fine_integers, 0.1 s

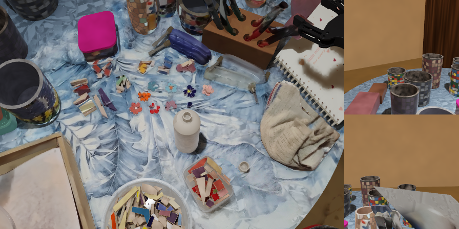R 425 -326 254, 93 25 -26, 27 -96 4, 62. L 422 314 238, 92 -28 -29, -28 -96 2, 62. Camera 147 58 797, 32 -13 -94, -36 -93 0
42532,-32605,25396,-23685,-3528,-18180,6200,42162,31396,23800,23577,-3213,17502,6200

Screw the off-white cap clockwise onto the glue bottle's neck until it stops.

42532,-32605,25396,-23685,-3528,-18180,6200,41910,30880,23632,23782,-3577,17290,3781
